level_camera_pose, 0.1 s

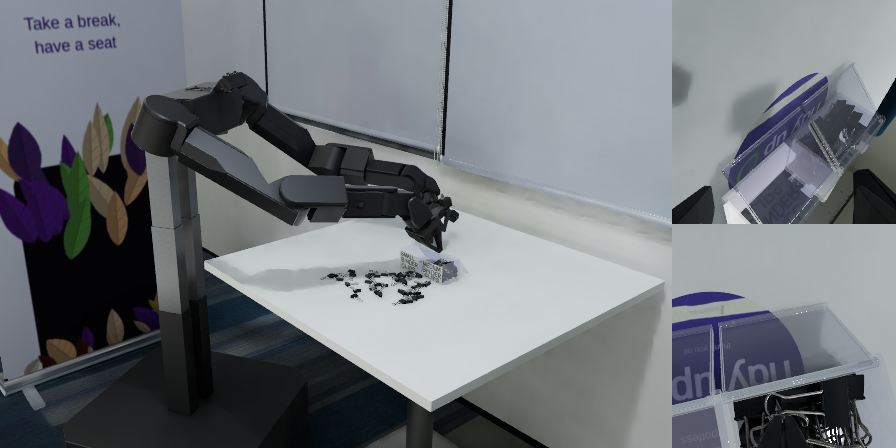R 277 725 1792, 54 83 16, 44 -12 -89, 1. L 293 744 1950, 13 56 -82, 50 -75 -44, 60. Camera 802, 0 34 94, 100 0 0
R569681698554583516544488411001 L573686738513556418550425456060

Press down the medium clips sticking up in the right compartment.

R570683695553584514543487411001 L573686738513556418550425456061
